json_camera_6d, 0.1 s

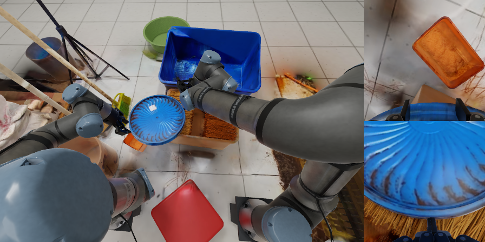R 22 -73 825, -31 58 75, -35 -80 48, 0. L -282 33 775, 28 41 87, -33 -81 49, 60. Camera 1015, -3 -45 -89
{"right": {"position": [0.022, -0.073, 0.825], "rotation": [-0.884, 0.112, -0.454, -0.349, -0.804, 0.481], "gripper": 0.000}, "left": {"position": [-0.282, 0.033, 0.775], "rotation": [-0.901, 0.424, 0.090, -0.331, -0.807, 0.490], "gripper": 0.060}}

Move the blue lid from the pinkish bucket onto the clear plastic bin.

{"right": {"position": [0.040, -0.077, 0.824], "rotation": [-0.886, 0.094, -0.454, -0.334, -0.808, 0.486], "gripper": 0.000}, "left": {"position": [-0.263, 0.022, 0.778], "rotation": [-0.908, 0.406, 0.101, -0.309, -0.813, 0.493], "gripper": 0.060}}
